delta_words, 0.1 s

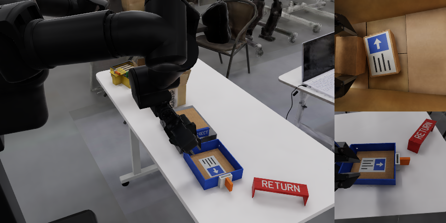R 82 649 755, 47 86 18, -80 50 -32, 20. L -66 742 1307, -8 98 16, -90 0 -44, 74. Camera 761, 0 56 83, 100 0 0

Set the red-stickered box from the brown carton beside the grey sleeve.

R right 0 tipaway 0 close 1 L right 1 down 7 tipaway 0 close 2
